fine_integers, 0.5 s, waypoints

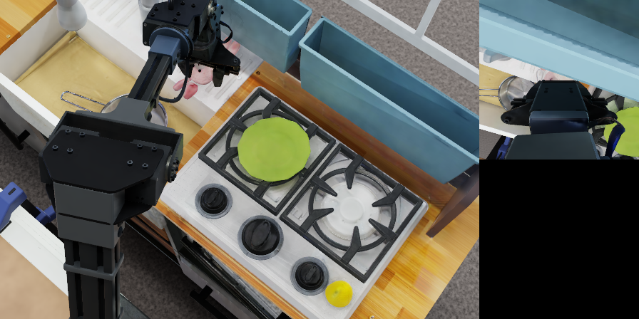R 374 188 38, 7 4 -100, 36 -93 -1, 36. Camera 79 -118 753, 29 24 -93, 64 -77 0
37357,18788,3794,-30631,-5688,-1164,3602

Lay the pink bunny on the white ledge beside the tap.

38084,19323,2029,-30732,-5713,-1032,0
